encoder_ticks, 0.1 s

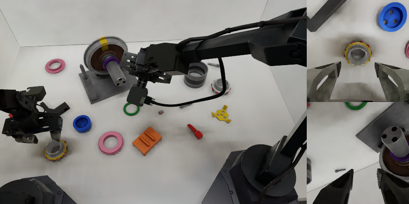R joints 44 8 29 -39 30 -81, 360 -34 181, 54 11 -83, 32 89 33, 32. L joints -1 -6 58 0 37 1, 212 285 94, 0 0 -100, -6 -100 0, 64. Camera -119 -3 715, 56 -8 -83, -15 -99 -1
2546,2141,2377,1599,2392,1128,32,2037,1981,2713,2048,2467,2058,64

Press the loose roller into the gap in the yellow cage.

2525,2139,2392,1651,2402,1195,32,2035,1981,2719,2048,2466,2059,64
